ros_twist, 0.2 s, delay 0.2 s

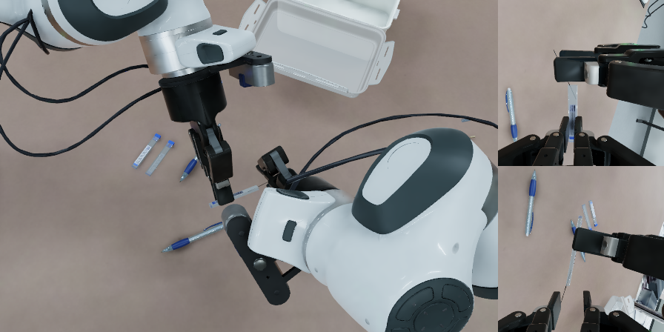R 286 -41 169, 64 30 -70, 56 45 70, 29. L 257 26 174, -66 -25 -71, -64 -30 71, 10. Camera 0 -3 799, 43 -1 -90, 0 -100 1

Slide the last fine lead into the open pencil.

right_twist: {linear: {x: -0.011, y: 0.006, z: 0.002}, angular: {x: 0.22, y: 0.12, z: -0.22}}
right_gripper: {position: 0.029}
left_twist: {linear: {x: 0.000, y: -0.002, z: 0.002}, angular: {x: 0.00, y: 0.00, z: 0.00}}
left_gripper: {position: 0.009}
